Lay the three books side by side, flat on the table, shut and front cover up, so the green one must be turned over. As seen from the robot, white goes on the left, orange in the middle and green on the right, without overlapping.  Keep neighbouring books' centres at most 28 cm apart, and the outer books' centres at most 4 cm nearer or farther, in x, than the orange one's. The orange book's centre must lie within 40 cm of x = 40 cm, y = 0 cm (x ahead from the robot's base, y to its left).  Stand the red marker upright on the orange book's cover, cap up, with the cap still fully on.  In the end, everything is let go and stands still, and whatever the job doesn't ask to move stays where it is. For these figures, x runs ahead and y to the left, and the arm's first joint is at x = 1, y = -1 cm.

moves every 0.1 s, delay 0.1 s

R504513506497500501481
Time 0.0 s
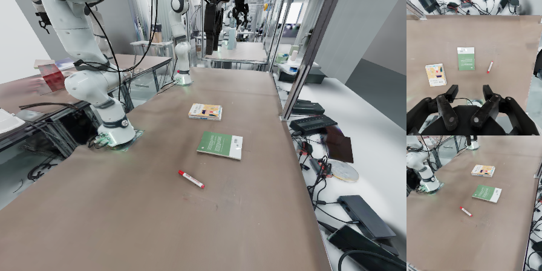C539 R507527387494600500474498403064e398479412

R508526511494500501481
R510531513493500501481
R512538516490500501492
R512540516489500502500
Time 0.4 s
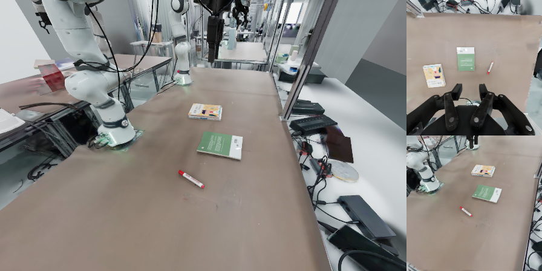C539 R509533390493600497475495403045e398479412

R512542516488500501500
R509530512490501501500
R509531511490501501500
R510532511490501500500
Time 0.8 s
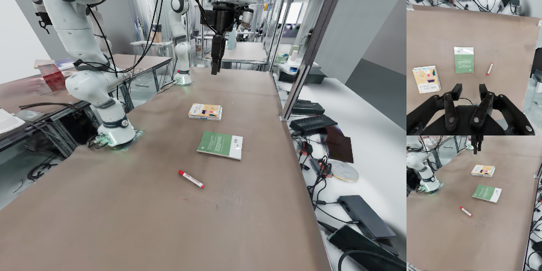C539 R512544395490599489476487404045e399479414

R513537513489500500500
R510529511491500500500
R510531512490500501500
R511532512489500500500
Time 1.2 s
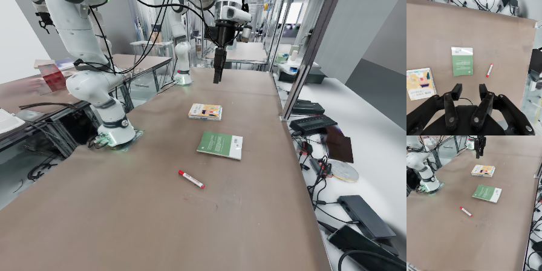C539 R514555398489598481476479405045e402480415

R514537513488500500500
R511529511491500500500
R512531512491500500500
R513533511490501500500
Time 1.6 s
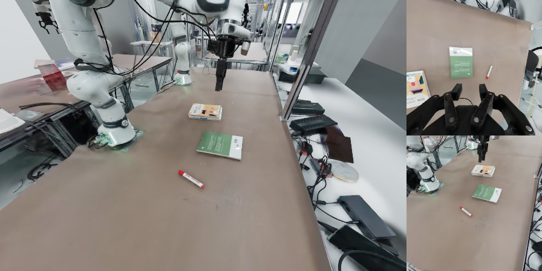C539 R517565403487595472477470407045e406482416

R514537512489501500500
R512529511491500500500
R512532512491500500500
R513533511490500500500
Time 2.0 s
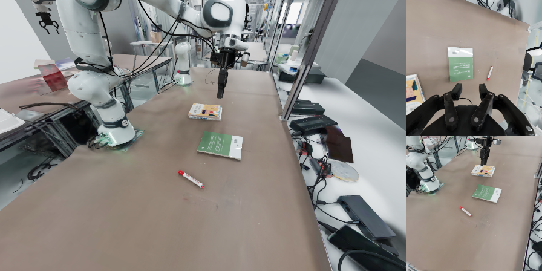C539 R519577407485592464478462410045e413485417

R515537513489500500500
R513528511491500499500
R515531512491500499500
R517531511490500499500
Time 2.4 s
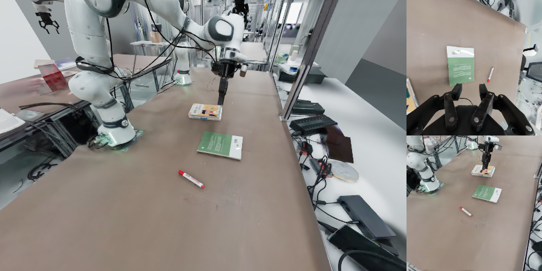C539 R521588410484589456479454414045e420488419

R518535512489500500500
R517527511491500500500
R517531511491500500500
R516532510490500500500
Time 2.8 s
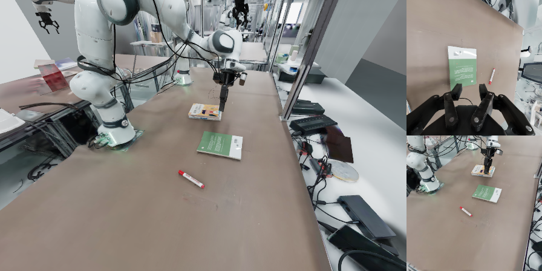C539 R524598414484585450480447418045e427493421

R516535510488500500500
R513526508490501500500
R513529508490501500500
R514531506489501500500
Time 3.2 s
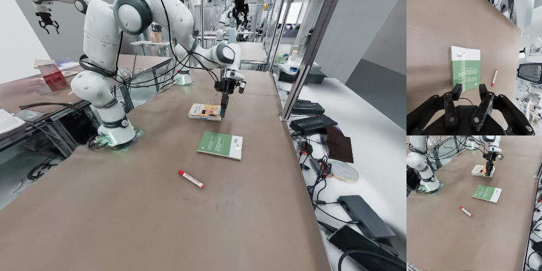C539 R526609417483581443481441422045e434500424

R515533505488500500500
R513527504490500500500
R512525504491500500500
R511520502493501499500
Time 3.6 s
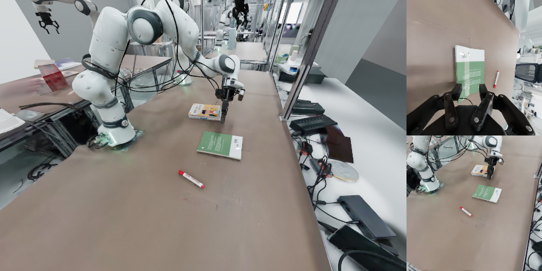C539 R527619419482576438482435426045e440507427

R511515500494501499500
R510512499494501499500
R509509499494500499500
R508507499495500498500
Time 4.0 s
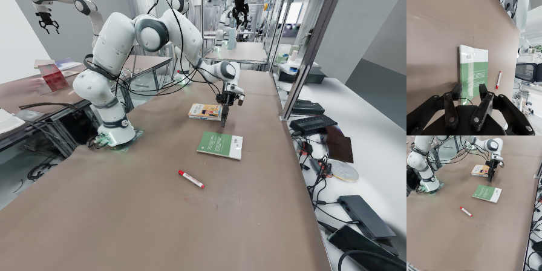C539 R528627420481574436483433428045e444513430

R507505499495500498500
R507504499495500498500
R508504499495500498500
R508505499495500498500
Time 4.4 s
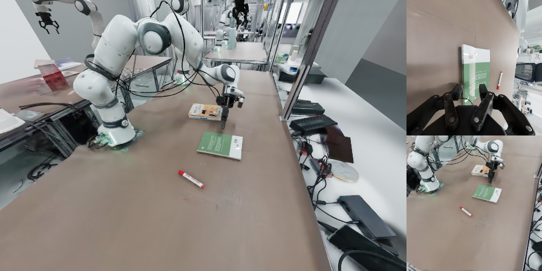C539 R529630420481573434483432429045e446516431

R507502499496500498500
R507500499496500498500
R507497499496500498500
R507495498496500498500
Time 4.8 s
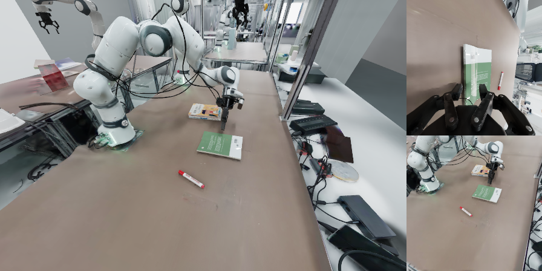C539 R529632421480572434483431430045e447518431

R506495498496500498500
R506495498496500498500
R505496499497500499500
R503498500
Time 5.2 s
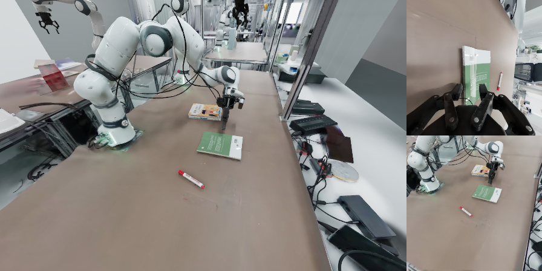C539 R530632420481571432482430431045e447518432

hold
hold
hold
hold
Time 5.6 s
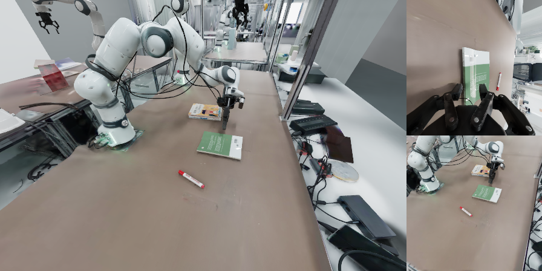C539 R531631420482570431482429432045e447519433

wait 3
R499506500
R499513499
R499518499
R500521498
R501520498
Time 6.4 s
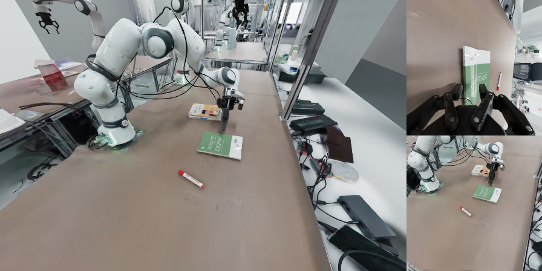C539 R530634420481570431482428432045e448520433

R503518499
R503515499
R504513499
R503511496
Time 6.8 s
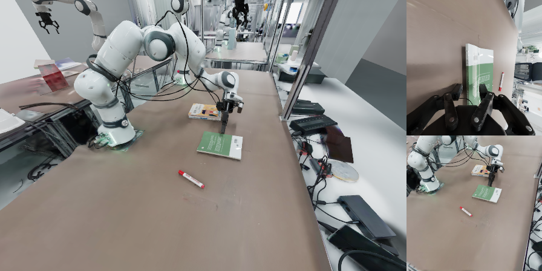C539 R529638419480569431483428433045e449523433

R502510494
R501508489
R499507485
R496507481
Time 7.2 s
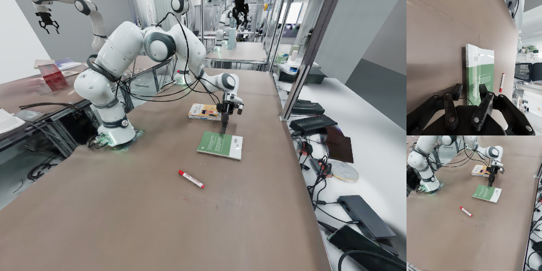C539 R530640418480569431483428433045e449523433

R494507480
R491507481
R490507485
R489507486
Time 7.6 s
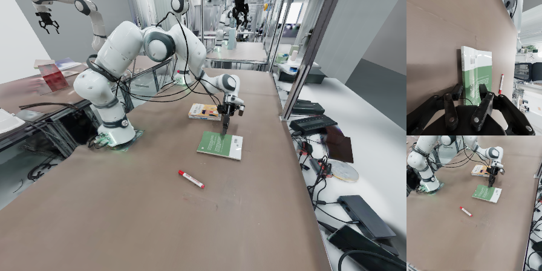C539 R530640413481569430481428434045e449523431

R489507487
R488507486
R488507484
R487507483
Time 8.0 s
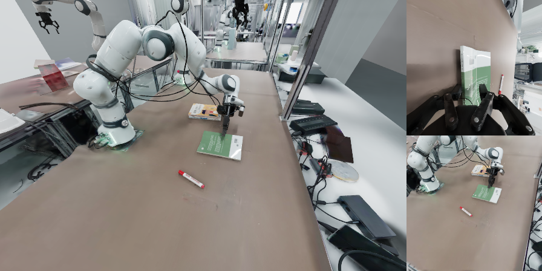C539 R530640411481569430481428433045e449522430

R488507485
R488507488
R489506490
R489506492
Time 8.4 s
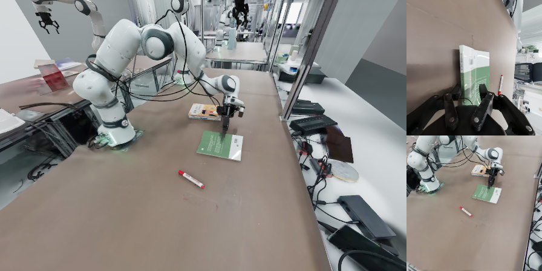C539 R530640409481569430481428433045e449521429

R489506492
R489506492
R489506492
R489506492
R495497497502500500460
R501487502502500500460
R501480501502500500460
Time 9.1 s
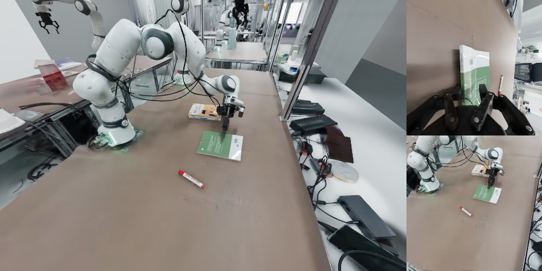C539 R530640409481569430481428433040e449521429

R500472501502500500466
R497467499502500501477
R495465498502499502483
R493465494503499502485
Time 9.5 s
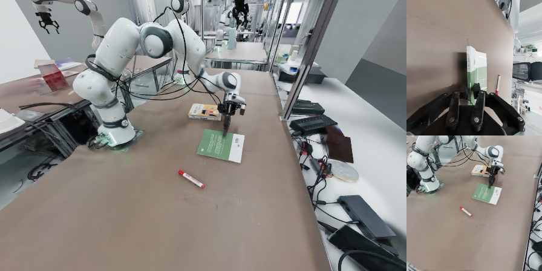C539 R531634408482569430479427434015e448519429

R490465490504499502486
R486458486512499500488
R483451483520500498488
R477447483527500495489
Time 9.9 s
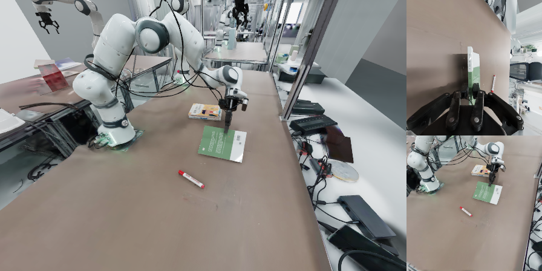C539 R532625405482570431479429433011e444513426

R472446484530500494490
R465449489531500492491
R458452492529500492491
R454461496528500492491
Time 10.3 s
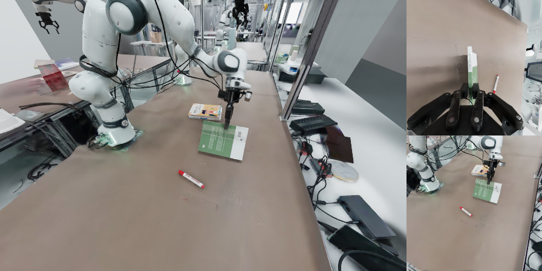C539 R529613399486588454473452417010e432498416

R452469498528500491491
R451476499528501491491
R450479498527501490491
R450481498526501489491
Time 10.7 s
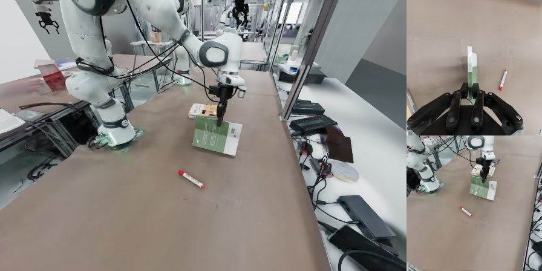C539 R519606397491598481469479407010e416486411

R451482499526501488491
R451484499525502487491
R451485497525503486491
R453488495524503486491
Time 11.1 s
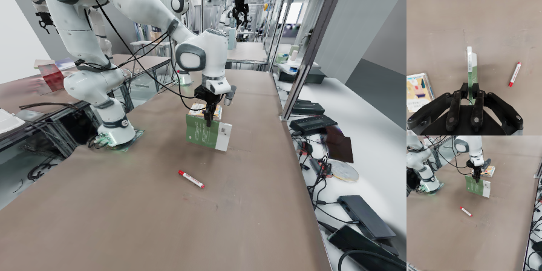C539 R506604396499600510467509406010e402480410

R454490494524504486491
R457495494524504486491
R458498494525504486491
R461503495525504486491
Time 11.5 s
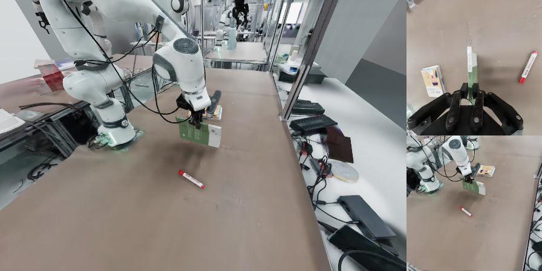C539 R495604393508595532466532412010e393478410

R464505494525504485491
R470509492525505485491
R475513491525505486491
R487511493518504489491
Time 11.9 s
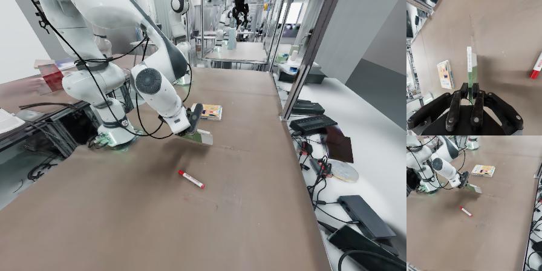C539 R481609391520580557469560426010e392478406

R494513492516504490491
R500512493515504491491
R503508493515503491491
R504507491513503491491
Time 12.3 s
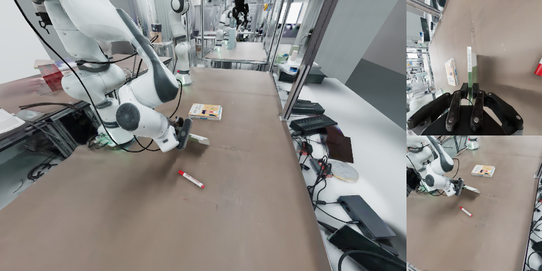C539 R475615389526568568472573437010e397481399

R507502491510504492491
R509501494507504494491
R510499497504503495491
R510498499503503495491
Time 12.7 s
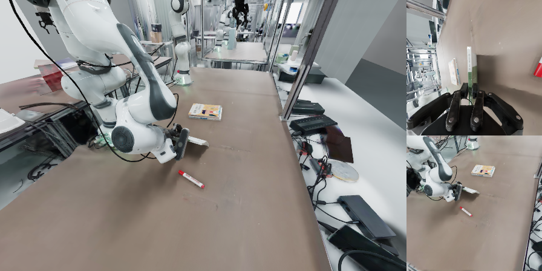C539 R474619386528562574474579444010e403484393

R510499500502503496491
R509501500502503496491
R508503500502503496491
R508504500502504496491
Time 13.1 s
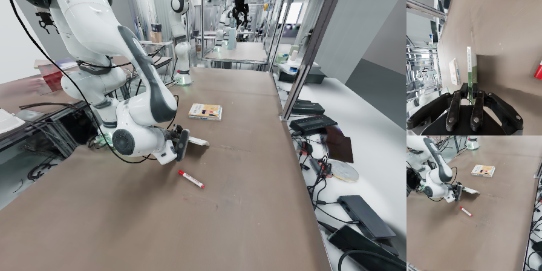C539 R475620386528561574475579444010e404485392

R508503500501504497491
R507502499501504497491
R507502499501503498491
R507502499501503498491
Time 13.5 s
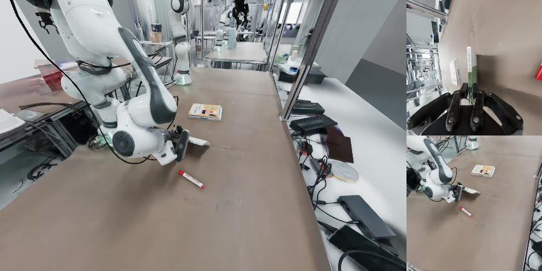C539 R475620386529560574476580445010e405485392

R507502499501503498491
R507502499501503498491
R505501499
R503500499
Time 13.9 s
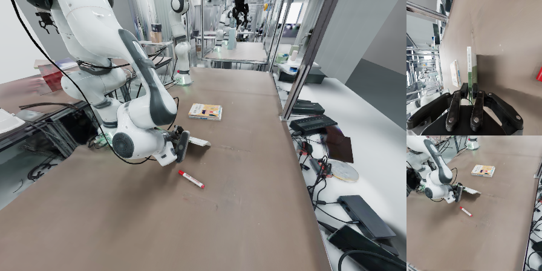C539 R476621386531559574476581446010e405485391

hold
hold
hold
hold
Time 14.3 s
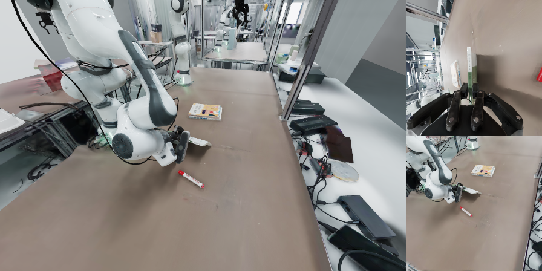C539 R476621386532559574476581447010e406486391

hold
hold
R500503500499500499540
R500505499499500500540
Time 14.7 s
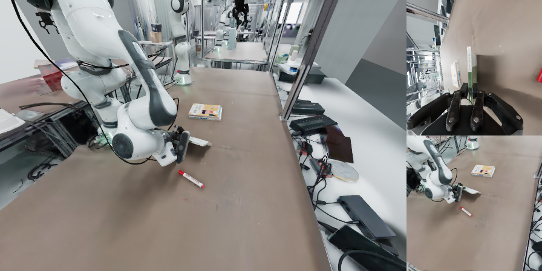C539 R477621386532559574476581447010e406486391

R499513497498500500540
R496520497498500501538
R495528497497500502529
R495533497495499503520
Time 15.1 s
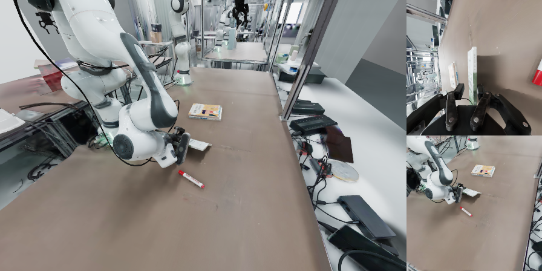C539 R477624385533561572475580445039e407487390

R494533496494499504511
R494531496492499505500
R494523495494499504500
R494516495495498503500
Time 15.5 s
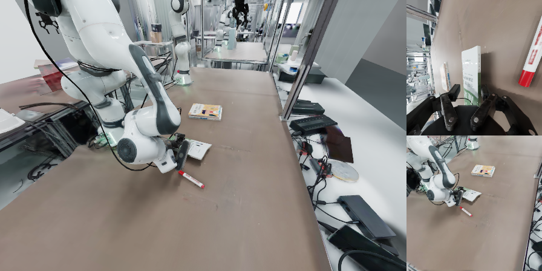C539 R476635382531567568472574439055e411489388

R492508490497498502500
R490505485
R487500478
R482496472
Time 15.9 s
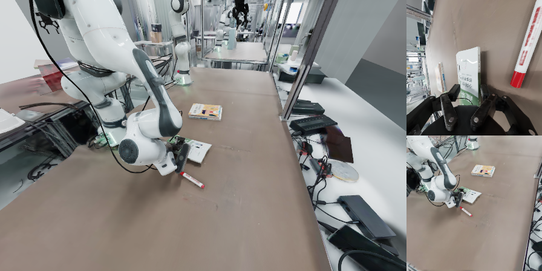C539 R475638380531569565471572437055e412490387

R482476479
R483457489501497501500
R491448518501502506500
R498443543501508511500
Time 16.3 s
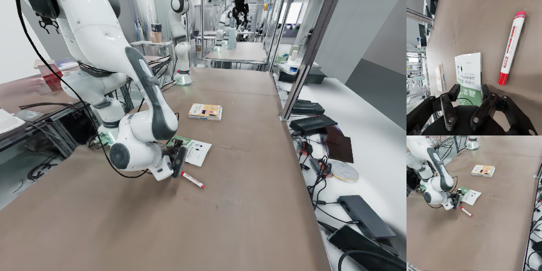C539 R474634373532569565472572437055e410489387

R499452558500510513500
R497466565499509513500
R496478563499510513500
R493487547499509510500
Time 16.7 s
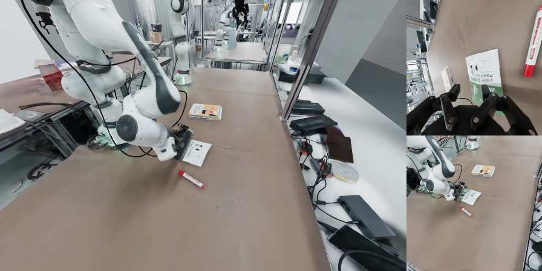C539 R478623384531571563461570440055e402483396

R495492543499509509500
R498494543500510509500
R502495547500511510500
R500495541500509509500
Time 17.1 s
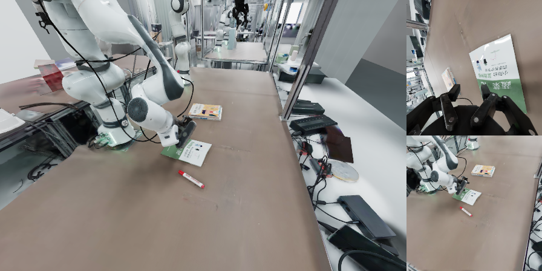C539 R481621398530574560448566445055e397480404

R500494542499509509500
R501494543499510509500
R502494547499512509500
R500494540499509507500
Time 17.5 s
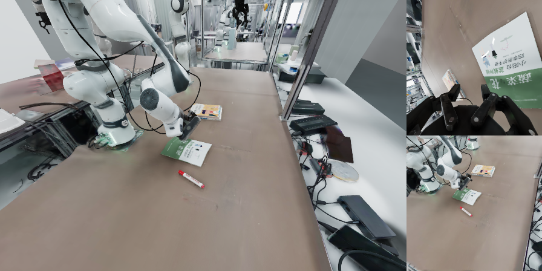C539 R484622410529576558438561450055e397479408

R499494540499509508500
R500494540499510508500
R502494544499511509500
R500494537499509507500
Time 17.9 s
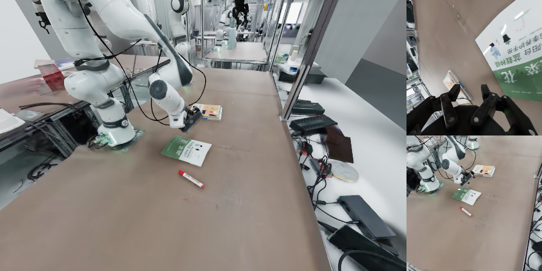C539 R488622422528579555429556456055e396479412

R501494539499509508500
R502494539500510508500
R505494543500512509500
R505494536499509507500
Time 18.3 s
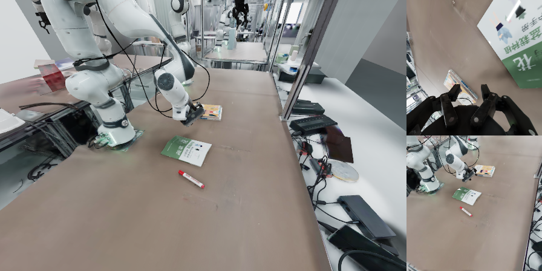C539 R490623434526581552421549463055e397479415

R507495537499509507500
R509496539500510508500
R511498543500511509500
R510500536500509507500
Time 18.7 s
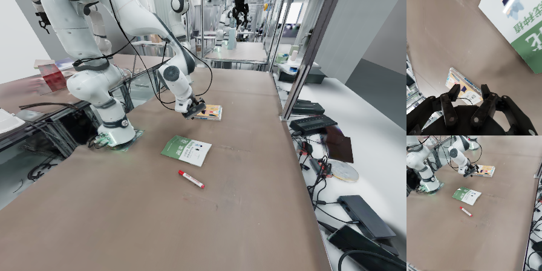C539 R492621446525583550415543471055e397479418

R511503537499509508500
R512505538499510509500
R513506542499511510500
R511506535499508508500
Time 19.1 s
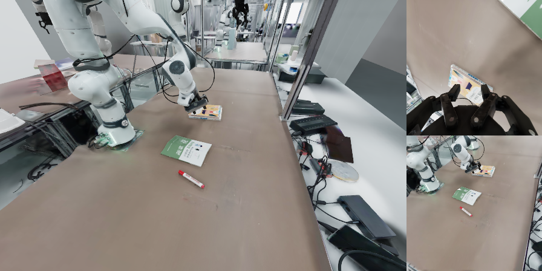C539 R495621458524585548409537480055e399479421

R511506536499508508500
R512506537498508509500
R514505541498509510500
R513505535498507508500
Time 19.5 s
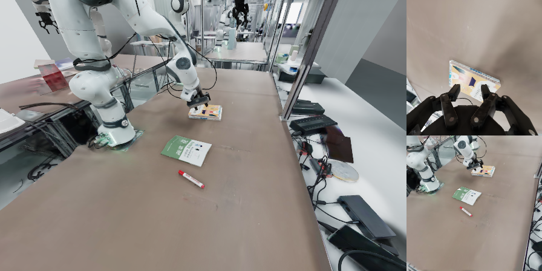C539 R498621470521586546405529489055e404481423

R513505537498508507500
R513506537498508508500
R514506541498510509500
R513505534498508507500
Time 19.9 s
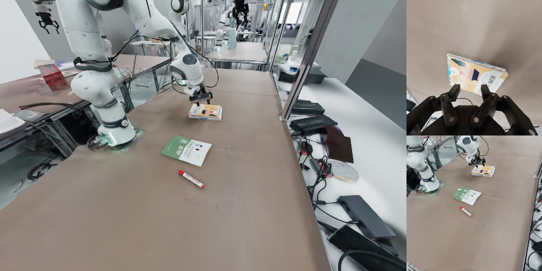C539 R501622482518588544402521498055e409483426

R514506534498508507500
R515507534498509507500
R517507538498510508500
R514507532498508507500
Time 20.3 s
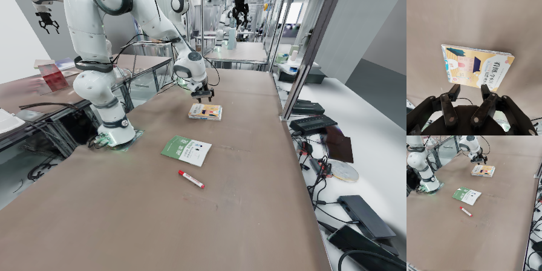C539 R504622494515589543401514507055e414486429

R514508534498507508500
R514509535498508508500
R516509538498509509500
R514508531497507508500
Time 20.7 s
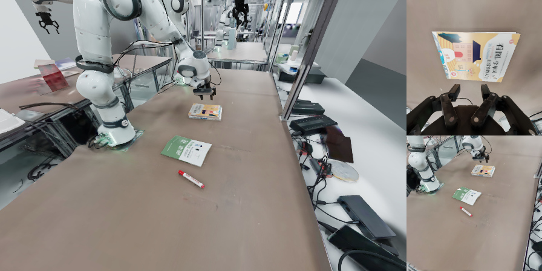C539 R508623506513590543402506516055e419490434

R514513532497505506500
R515517533497503504500
R515520534497502503500
R513519528496501503500
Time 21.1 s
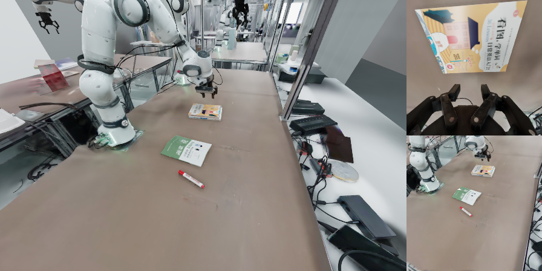C539 R511625517510590543403501522055e423495440

R509523512496500502500
R506525498496500501500
R503524489496500501500
R503521486496500500500
